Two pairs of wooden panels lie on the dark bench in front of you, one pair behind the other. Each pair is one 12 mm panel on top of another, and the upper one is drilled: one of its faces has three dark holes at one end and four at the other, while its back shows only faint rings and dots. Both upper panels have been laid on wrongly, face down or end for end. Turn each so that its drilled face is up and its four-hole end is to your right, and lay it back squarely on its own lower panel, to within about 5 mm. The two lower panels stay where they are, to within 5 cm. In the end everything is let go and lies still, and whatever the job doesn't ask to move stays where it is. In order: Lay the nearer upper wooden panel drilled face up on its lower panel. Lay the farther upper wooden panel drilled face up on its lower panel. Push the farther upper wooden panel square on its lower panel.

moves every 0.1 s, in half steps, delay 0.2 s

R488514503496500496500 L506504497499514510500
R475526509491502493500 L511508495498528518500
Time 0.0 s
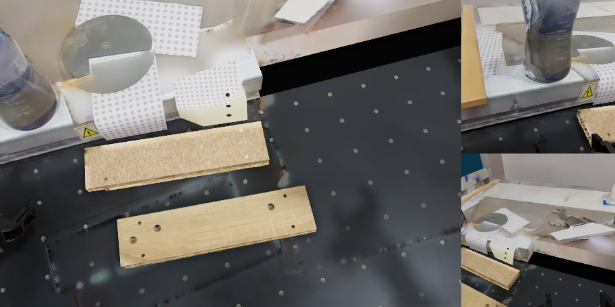C567 R599600304449556565579501561062e634598223 L409662297499559581600499503062e433647197

R467532512489502491500 L511512493496532521500
R465532512489500489500 L509512491498532520500
R465532512489500489500 L511510491500532520500
R465532514491500489500 L511512491500530520500
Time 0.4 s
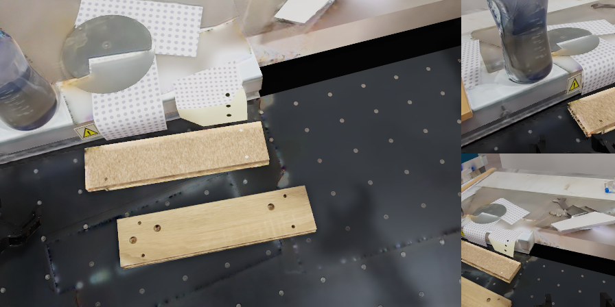C567 R594605305452563561580502560062e634596224 L412664296507560579598512483062e430645196

R463534514491502491500 L513512493500532520500
R463534512491502491500 L513512491500532520500
R463534512491500489500 L513512491502532520500
R463534512489500489500 L515512492504534518500
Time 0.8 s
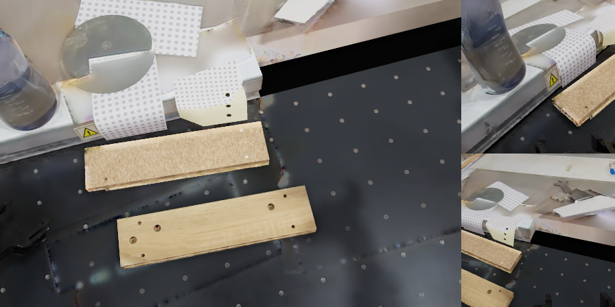C567 R587613307457571556581503558062e634593226 L415666295516562577588527460062e426643194

R461534512489500489500 L515514492504534518500
R461534512491500489500 L515512492504532518500
R461534512491500489500 L517512492506534517500
R461536512491500489500 L515512492508534517500
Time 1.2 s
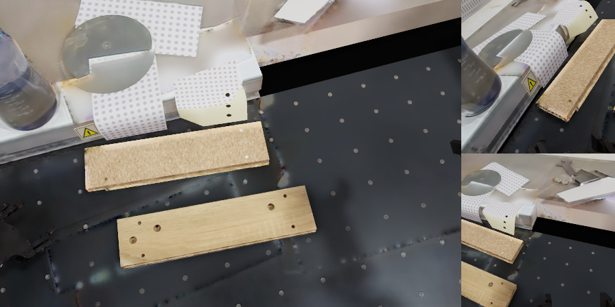C567 R580621309463578550582502557062e634586231 L418668293526562574570540441062e423640193

R461534510491498489500 L515512492508532517500
R461534508491498491500 L517510492508532517500
R459534510493500491500 L517510492510534515500
R459536508493500489500 L517510492510534515500
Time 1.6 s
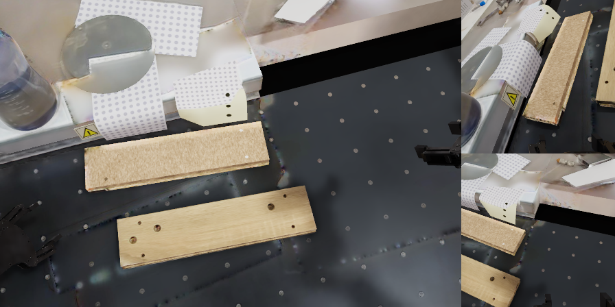C567 R572629311469585543583502555062e632576238 L421671291535562570547553430062e421638194

R458536507493498489500 L517512492510532515500
R458534507493498489500 L517510492512534515500
R456534505493500489500 L517510492514534515500
R454526507495498489500 L517510494513532513500
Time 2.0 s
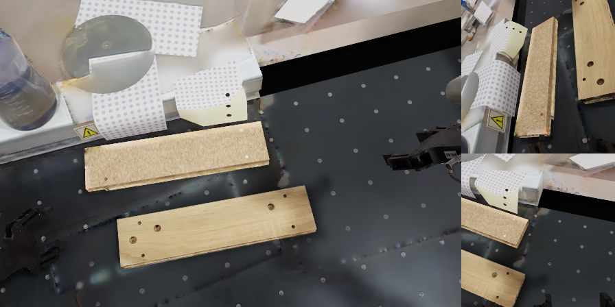C567 R565639311475590536584502554062e626563247 L425673290544561565522563426062e419637197

R442528504495496490500e479550605 L517512494513532513500
R435540497493494491500 L515510492515534512500
R435542491491492493500 L517508492515532512500
R444544488489496493500 L517508494515532512500
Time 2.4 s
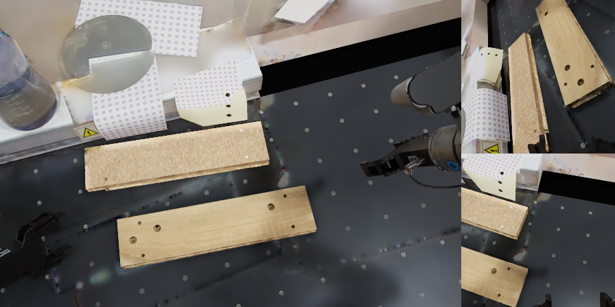C567 R559647311484594530586499550062e619562261 L428676288553560560496572431062e417635200

R450546485489498491500 L517510494517532512500
R452546483489498491500 L515508494517532510500
R469528489494498497500 L510504495511518505500
R473524491496498496500 L508502497508516503500
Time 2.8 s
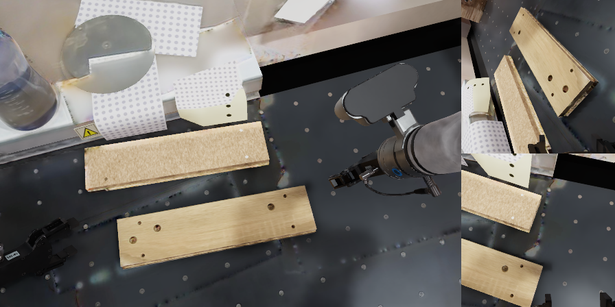C567 R549657309490597523586497551062e610571278 L431678287561558554473579445062e416633204

R477528490493502495500 L510504497513520505500
R472528487493498495500 L510504497511518505500
R483516494 L506502499506510503500
R485514496496500496500 L504502498506510503500
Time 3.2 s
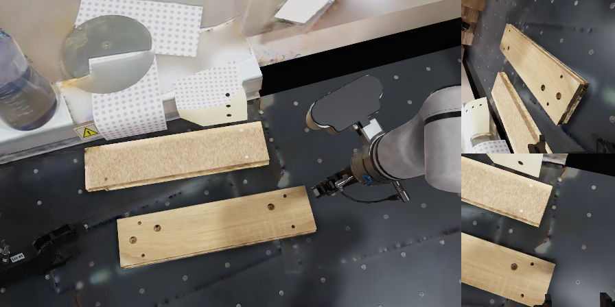C567 R544662307493598519586497551062e602576285 L433680286566556550463582456062e415632207

R489514495496502496500 L504502498506510503500
R487514493 L506500497506510501500
R491512495498500496500 L506500499506508501500
R492510497e483518512 L504500500504506502500
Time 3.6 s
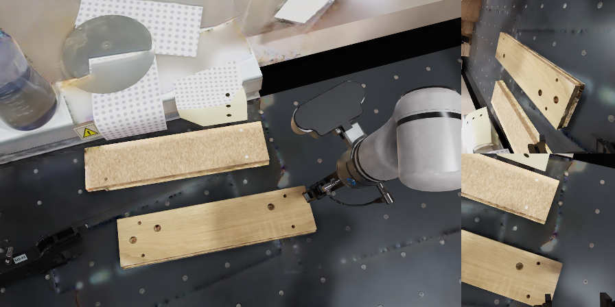C567 R541666306495599516586496551062e598578288 L434680285568556548458583463062e414631209

R490508497498500498500 L504500500504508502500
R491510495 L504500498504508502500
R494512497496500498500 L502500500504506502500
R496506498
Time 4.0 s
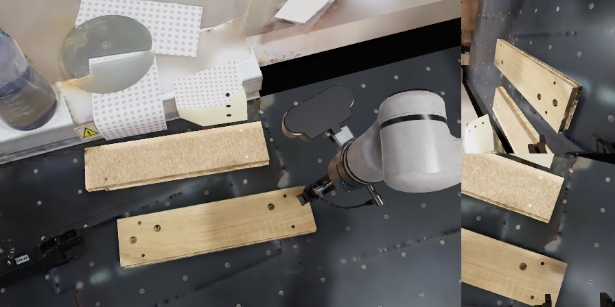C567 R540667305496599515586495551062e595581290 L435681285570555546455584469062e414630211

hold
hold
hold
hold
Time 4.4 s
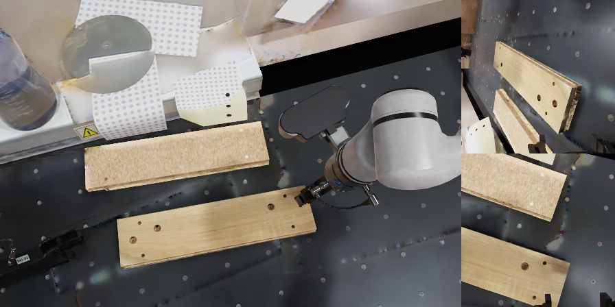C567 R539668305497599514586496551062e594582290 L435681285570554546454584471062e414630211

R506512501500484496460 L515508508500496500500
R514524502499468494460 L530516519500490498500
R517532504499464494460 L542520520502486496500
R517532504500464496469 L546518517504486496500
R514532502500464496481 L548510513504486498500
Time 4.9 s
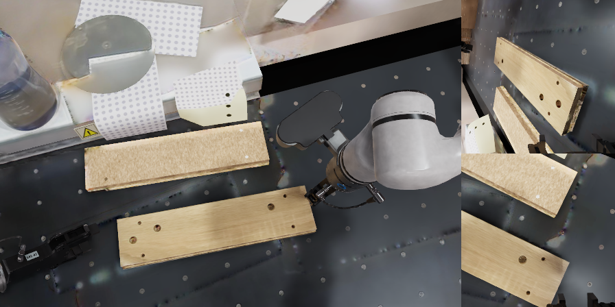C567 R541671305498599513576493564025e595583290 L439682288569554548456584469062e417634209

R515532504500464496500 L547506511502486498500
R512532503498462496500 L547504509502492498500
R515532504498464496500 L545502507
R515532504498464496500e515528494 L543500509
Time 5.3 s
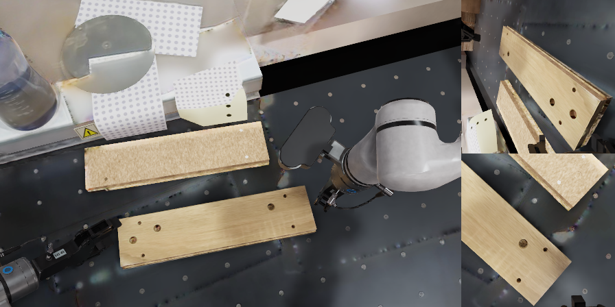C567 R544677306499599512555490583000e597586289 L448684290565552555460585466062e425642203

R512532503500464498500e515528492 L543500507
R514534500500464496500 L543500509
R512534501498464496500 L543500507
R508534503498480498500 L531500507
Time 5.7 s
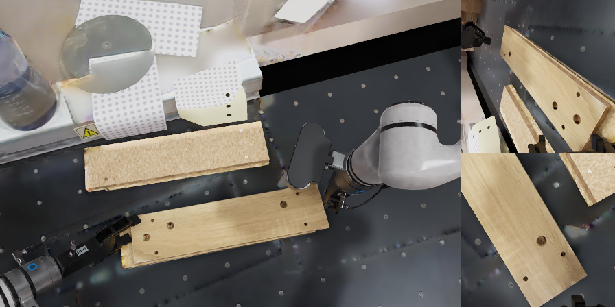C567 R547684307499599511528490595000e600591288 L456684292565552556461585466062e430645202

R506534503 L517500504
R502526500 L494500501
R498520498 L479500496
R504514500 L466492486511500493488
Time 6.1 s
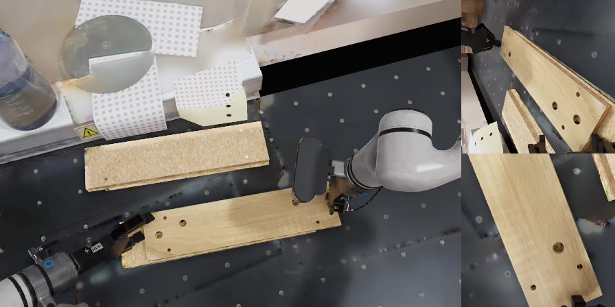C567 R549690308499599510516490598000e601594288 L461684293565552556461586466062e433647201

R510514499 L465482476524502483488
R514514497 L478480466522500480492
R516512496 L495480468516500482500
R516512496 L503480474515500486500
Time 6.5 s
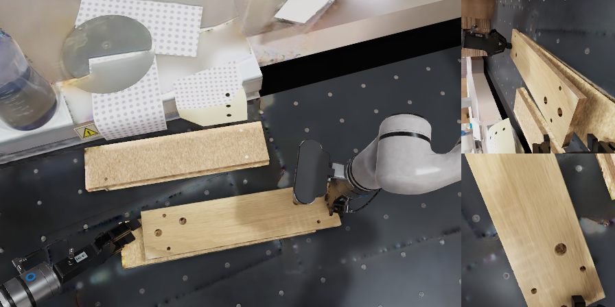C567 R550692308498599511516490598000e601595287 L456681290569540560466591478051e432646199

R513510495 L502490486509498491500
R513508495 L505490487507498493500
R510508495 L507488489509500493500
R510508495 L507490487507500491500
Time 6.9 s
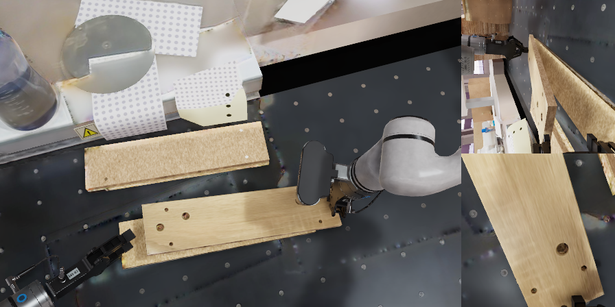C567 R551693308498599511516490598000e603596287 L456678285572529563473595487050e433647197

R510508495 L505492489505500493500
R510508495e509510493 L505492491506500495500
R511508495 L505492491507498493500
R511510493 L505492491507498493500
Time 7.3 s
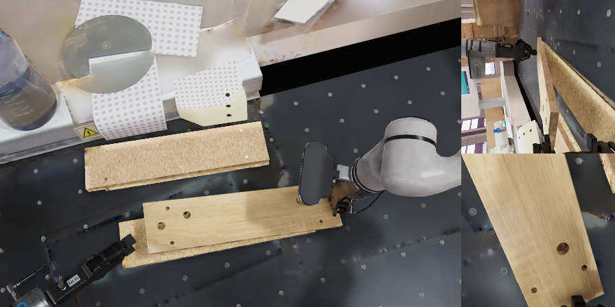C567 R551694308498599511516490598000e603596286 L457676283573523564477597492050e434647195

R511510495 L503494492504500496500e499498488
R511510495 L500496496e495496490
R511510493 L494502499
R511508493 L496502500
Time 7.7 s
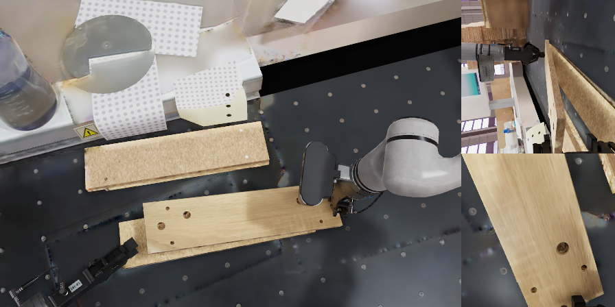C567 R552694308497599511516489598000e604597286 L459674282574518564480598496050e435647194

R511508493
R511510493
R511510493
R511508495
R511508493
R511510493
R511510493
R511508493
R511508493
R511510493
R511510493 L515498512500500500486
R511508493 L529494523500498500486
R511508493 L539496528500500502491
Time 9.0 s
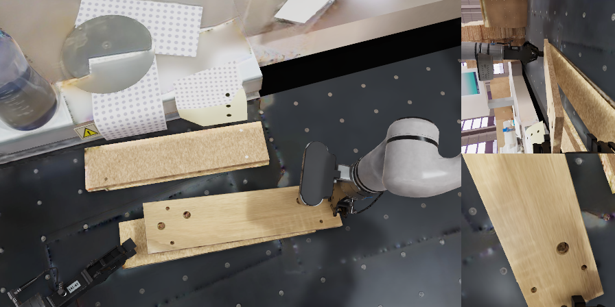C567 R552694308497599511516489598000e604597286 L459674282574518565480598496048e435647194

R511510493 L539500530
R511510493 L537504530500500504500
R511508493 L538504532
R511508493 L524502520500500502463
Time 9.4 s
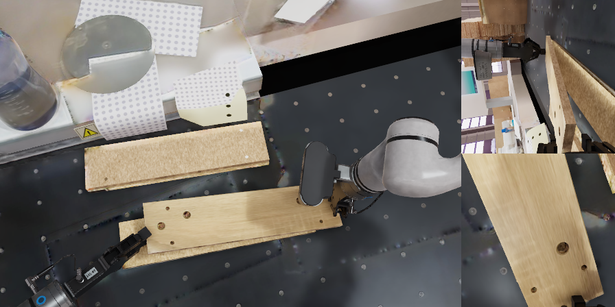C567 R552694308497599511516489598000e604597286 L465674288573519565479598495037e439649195

R511510493 L511498507500502500463e494498497
R511510493 L502500502500502500477e489496495
R511510493 L498498500500500500489
R511510493 L500498498500500500489
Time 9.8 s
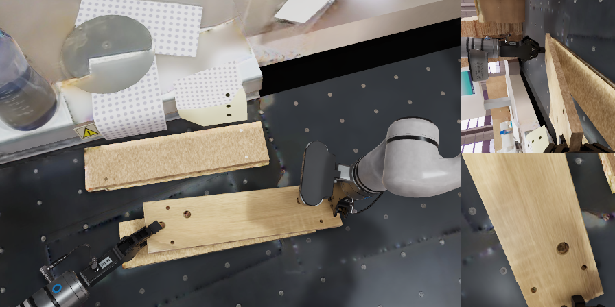C567 R552694308497599511516489598000e604597286 L469674291573520565478597495012e441650196

R511510493 L500498498500500500489
R530486497
R548462501
R551446509
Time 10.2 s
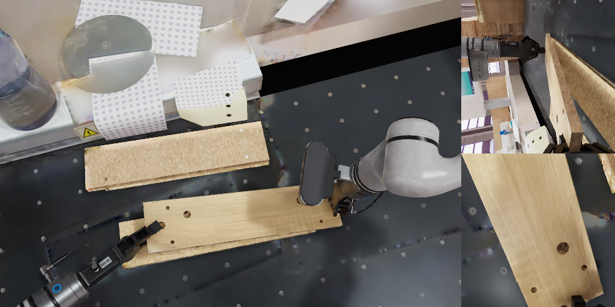C567 R553694308498599511515490598000e605596285 L469674291573520565478597495012e440650196

R524430501496498502540 L506460497504504504490
R499418490490492503540 L511420495505506508490e478490478
R481416490490490505537 L515396492514512519490e460482484
R477422490490490505517 L513396491519518528490
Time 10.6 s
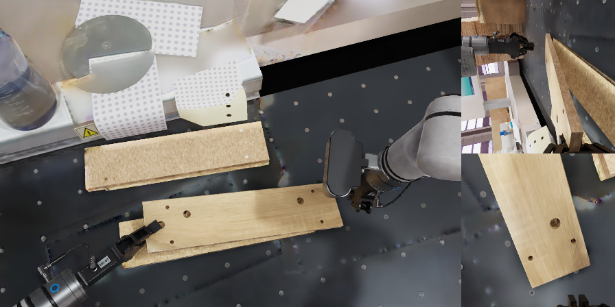C567 R558682307497600507513494599018e610588282 L470670291573521565476597495012e439649195

R475428489490490505505e490480505 L511398493519520530490
R473432489490488505500e487488507 L517392492519524530490
R470442483489488505500 L519398492519524530490
R464444482489488507500 L517402492521524530490
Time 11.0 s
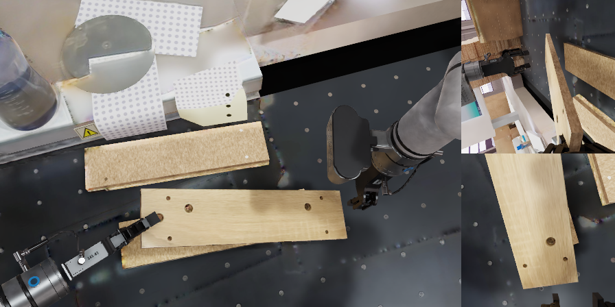C567 R553666304493600499505501600044e608581283 L472650289576528558460591508012e429644196

R462446484491488507500 L517410492521526528490
R462448484491488507500 L517414492521526528490
R460450482491488507500 L517422494521526526490
R460452482489488509500 L517428494521526524490
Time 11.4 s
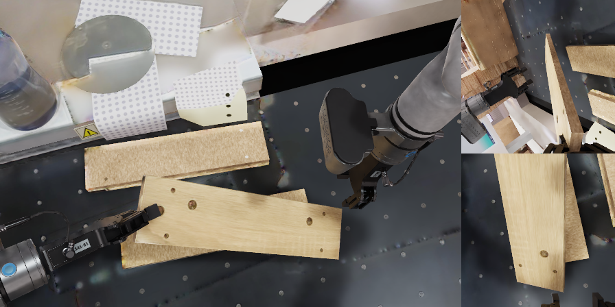C567 R547655301489599490496509599044e603578285 L476631287579536549447580528012e417634206

R458452482489488509500 L515434494521526524490
R458454482491488507500 L515436494520526522490
R456456481491488509500 L515440494520528522490e491436565
R458456480491488509500 L517444494520528520490e499438564
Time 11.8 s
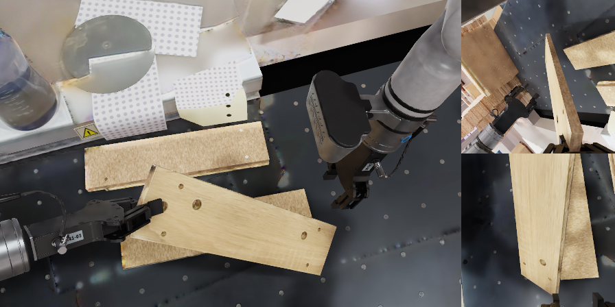C567 R539646297484597482487516598044e598576288 L479618285581544540441565548012e410621218

R460458482491488509500 L519448494520528518490
R458458482491488509500 L517450494520528518490
R458460480489488509500 L515456494520530518490
R456460481489488509500 L517460494520530516490
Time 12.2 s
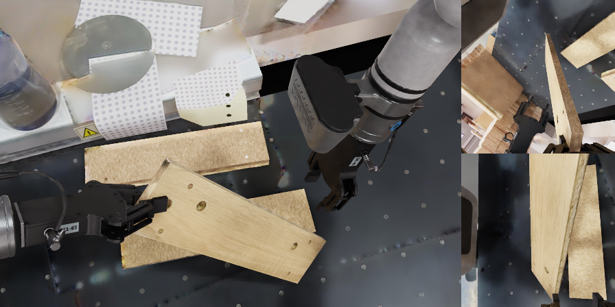C567 R530637293480594474477521595044e591575290 L482609283581551530444549567012e409609229

R460466482491488509500 L515468494515528512490
R466472486493490509500 L513474495513524511490
R475478489495494507500 L512480497511518509490
R483488492 L508484499508510503490
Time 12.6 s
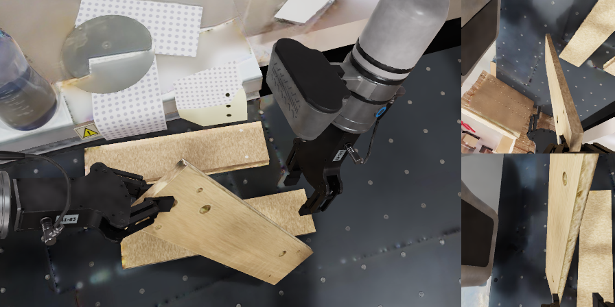C567 R522629290476591466468526591044e583574292 L484603282580557520455534583012e411599237

R487490493498496502500 L504490502
R487490493496496502500 L502494502e493490491
R485490494496496504500 L502496502e491488491
R487492495 L498494504
